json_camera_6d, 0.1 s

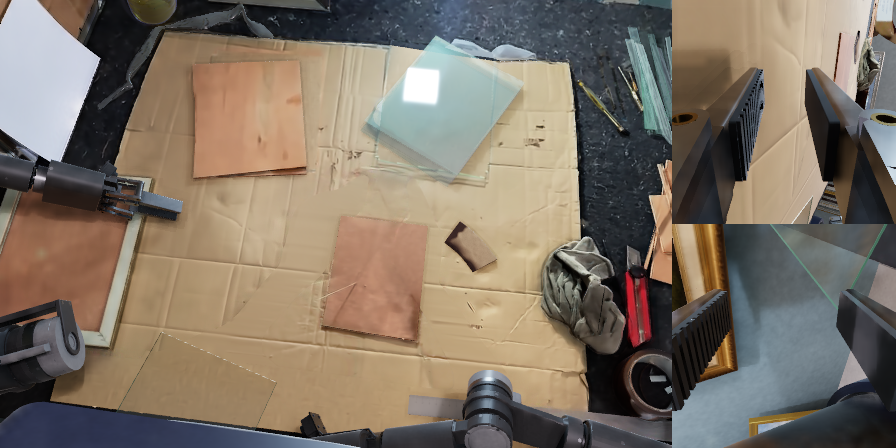R -125 326 854, -90 24 36, 43 37 82, 58. L -274 -24 1047, 89 22 39, 45 -38 -81, 23. Camera 975, 0 -44 -90
{"right": {"position": [-0.125, 0.326, 0.854], "rotation": [-0.058, -0.897, 0.438, 0.430, 0.374, 0.822], "gripper": 0.058}, "left": {"position": [-0.274, -0.024, 1.047], "rotation": [0.032, -0.900, 0.435, 0.446, -0.377, -0.812], "gripper": 0.023}}

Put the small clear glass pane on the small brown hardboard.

{"right": {"position": [-0.123, 0.326, 0.858], "rotation": [-0.034, -0.899, 0.437, 0.431, 0.381, 0.818], "gripper": 0.051}, "left": {"position": [-0.274, -0.024, 1.047], "rotation": [0.032, -0.900, 0.434, 0.448, -0.375, -0.812], "gripper": 0.024}}
